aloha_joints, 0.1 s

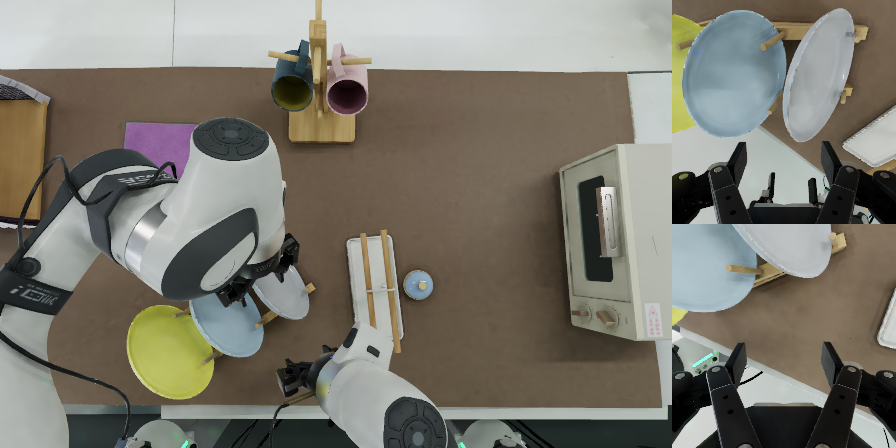R joints 21 -18 30 -139 33 137 17, 283 28 173, 2 37 -93, 24 -90 -36, 70. L joints -14 14 -25 -88 -6 77 -72, 411 102 235, -46 8 -88, 51 -79 -34, 70. Camera 450 -19 875, 11 -1 -99, 0 -100 1
[-0.243, 0.253, -0.438, -1.541, -0.100, 1.340, -1.264, 0.80, 0.361, -0.321, 0.526, -2.431, 0.575, 2.391, 0.299, 0.80]

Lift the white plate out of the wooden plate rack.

[-0.250, 0.272, -0.429, -1.514, -0.095, 1.324, -1.283, 0.80, 0.361, -0.321, 0.526, -2.431, 0.575, 2.391, 0.298, 0.80]
